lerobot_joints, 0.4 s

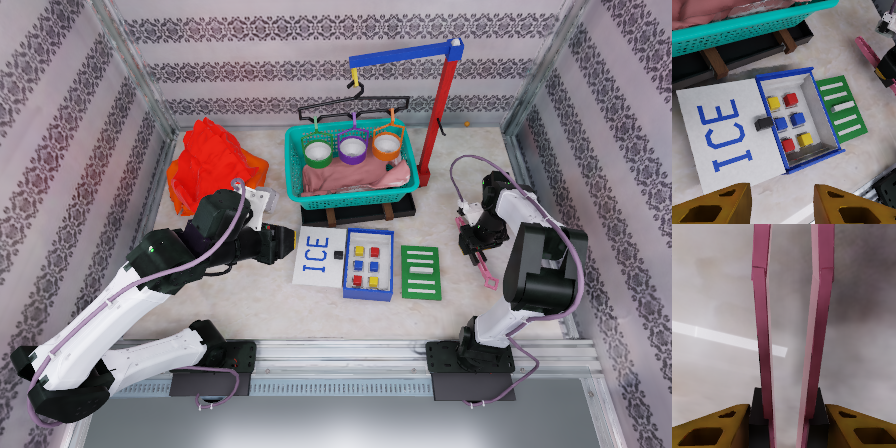R joints -10 94 58 -55 0 -25, 266 -353 58, -1 -1 -100, 26 -97 1, 29. L joints -48 53 68 -56 3 -32, 176 107 305, 49 -58 -65, -40 -81 42, 26. Camera -164 -4 945, 50 2 -87, 0 -100 -2
{"right_j1.pos": -9.9, "right_j2.pos": 93.8, "right_j3.pos": 58.3, "right_j4.pos": -54.6, "right_j5.pos": 0.1, "right_j6.pos": -25.5, "right_grip.pos": 32, "left_j1.pos": -47.7, "left_j2.pos": 52.6, "left_j3.pos": 68.3, "left_j4.pos": -56.0, "left_j5.pos": 2.6, "left_j6.pos": -31.5, "left_grip.pos": 28}

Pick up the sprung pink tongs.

{"right_j1.pos": -9.7, "right_j2.pos": 94.1, "right_j3.pos": 61.0, "right_j4.pos": -58.8, "right_j5.pos": 0.8, "right_j6.pos": -46.8, "right_grip.pos": 0, "left_j1.pos": -47.7, "left_j2.pos": 52.6, "left_j3.pos": 68.3, "left_j4.pos": -56.0, "left_j5.pos": 2.6, "left_j6.pos": -31.5, "left_grip.pos": 28}
